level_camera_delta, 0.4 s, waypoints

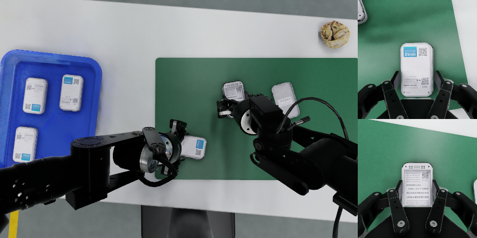R 155 679 71, -7 90 42, 99 0 17, 59. L 6 674 -70, 34 94 -6, -18 1 -98, 70. Camera 695, -1 100 1, 100 1 0

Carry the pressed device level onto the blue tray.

R500477502500500499491 L509506498499499501501
